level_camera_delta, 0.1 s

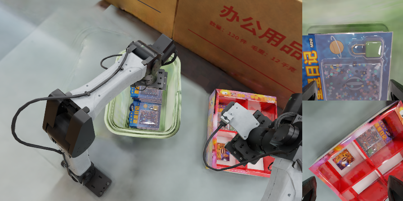R 238 533 93, -7 96 28, 69 -16 71, 80. L -8 663 309, 2 99 16, 99 0 -12, 77. Camera 783, 0 94 34, 100 0 0

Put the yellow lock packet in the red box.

R499503500499500500501 L497448485504500500499
